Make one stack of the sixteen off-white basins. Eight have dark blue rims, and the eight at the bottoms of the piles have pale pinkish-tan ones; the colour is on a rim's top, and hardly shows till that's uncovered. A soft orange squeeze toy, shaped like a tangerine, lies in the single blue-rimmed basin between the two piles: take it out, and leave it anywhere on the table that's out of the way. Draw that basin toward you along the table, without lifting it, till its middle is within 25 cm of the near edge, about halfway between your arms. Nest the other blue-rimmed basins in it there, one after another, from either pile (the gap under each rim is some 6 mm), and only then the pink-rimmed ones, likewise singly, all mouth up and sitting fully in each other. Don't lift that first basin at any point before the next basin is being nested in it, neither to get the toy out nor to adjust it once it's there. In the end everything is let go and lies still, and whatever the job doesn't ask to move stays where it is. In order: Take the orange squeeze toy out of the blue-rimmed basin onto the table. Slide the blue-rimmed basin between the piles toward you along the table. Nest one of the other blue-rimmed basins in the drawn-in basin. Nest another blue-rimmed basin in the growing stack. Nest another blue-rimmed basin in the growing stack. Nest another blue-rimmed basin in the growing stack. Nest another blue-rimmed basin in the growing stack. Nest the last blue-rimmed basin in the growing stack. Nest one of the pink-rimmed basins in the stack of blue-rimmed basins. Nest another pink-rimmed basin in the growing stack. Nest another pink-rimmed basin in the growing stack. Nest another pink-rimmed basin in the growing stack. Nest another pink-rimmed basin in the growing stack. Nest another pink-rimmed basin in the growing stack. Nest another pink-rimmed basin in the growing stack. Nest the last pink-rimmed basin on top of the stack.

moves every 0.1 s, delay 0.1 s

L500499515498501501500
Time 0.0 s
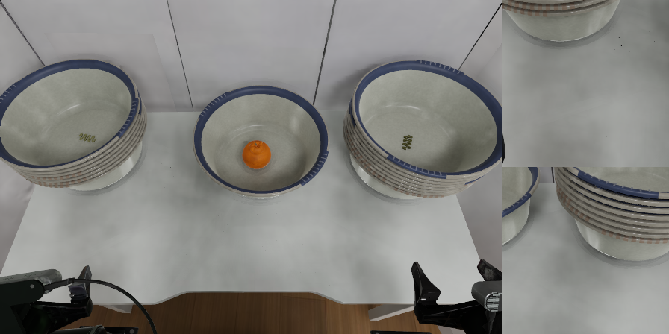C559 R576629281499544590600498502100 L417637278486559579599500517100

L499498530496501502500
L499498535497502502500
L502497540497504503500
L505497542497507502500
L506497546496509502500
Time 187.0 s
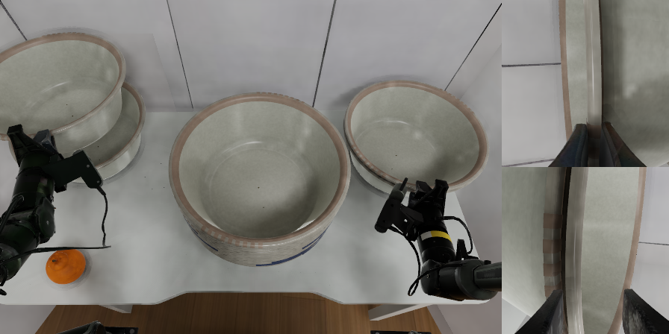C559 R593663332522536590509407535030 L394629347468519593506598482007

R499507497497500501500 L500497501
R499505497
R499505498
R499503498
R499502498
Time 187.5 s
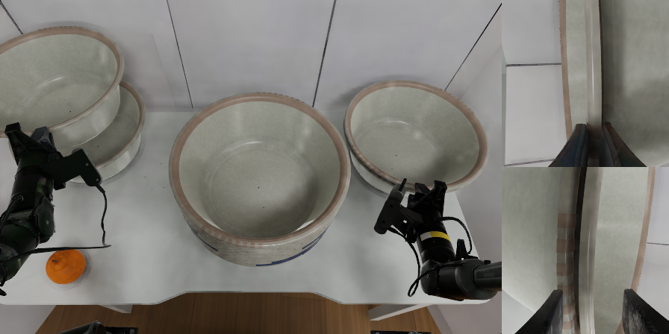C559 R593664332522539590509408538030 L394627347468517593505599484007

R499502499
R499502499
R499501499
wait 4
L511490499500503500494
L522479497500506500494
L523478497500506500494
L525475495500507500494
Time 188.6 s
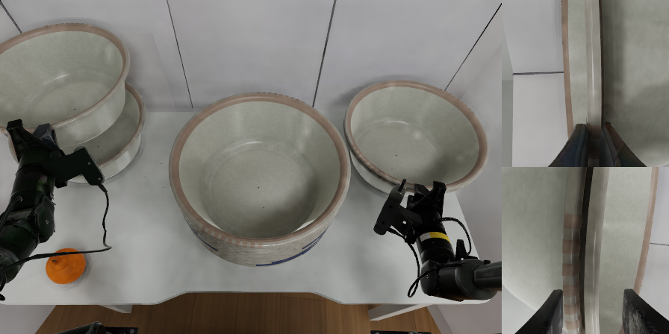C559 R593665331522539589510408538030 L398623347472516594504599484007

L527475493499508500494
L530473492499509500494
L522482494498506500494
R500500501500500499490 L523482493498507500494
R500500501500500499490 L526481492498508500494
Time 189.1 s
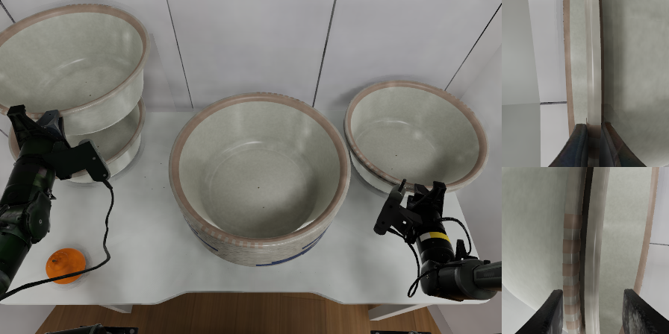C559 R593665331522539589509408538028 L409612345482515597502599486007

R501500502500500499495 L531478490499510500494
R502500502 L523483492499507500494
R502500503 L525484491499508500494
R502500503 L529485489498509501494
R502499504 L535483486498512501494
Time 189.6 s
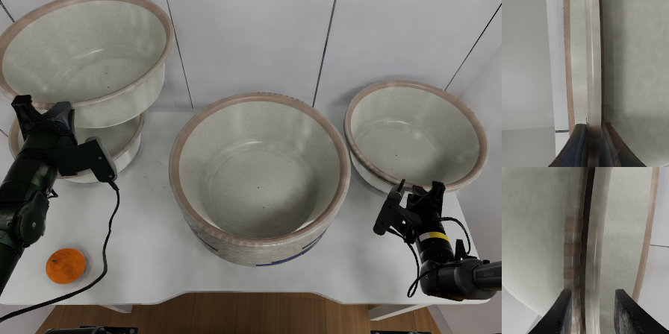C559 R592665331522540589509408539021 L420604342493514599501599486007

R502499504 L525488489499508501494
R502499505 L525490488499509501494
R503498506 L529491485499510501494
R503498507 L536489482499513501494
R503498506 L526492487499509501494
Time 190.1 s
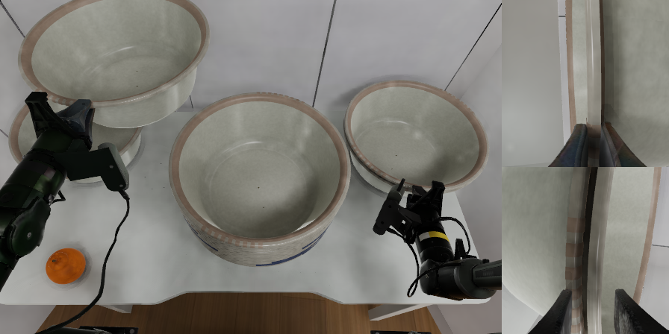C559 R592666332522540589509408539021 L433598337509514599499599486007

R502498506 L526494485499510501494
R503498506 L529496482499511501494
R503499506 L535496477499514501494
R503499506 L524497483499510501494
R502498506 L523499482499510501494
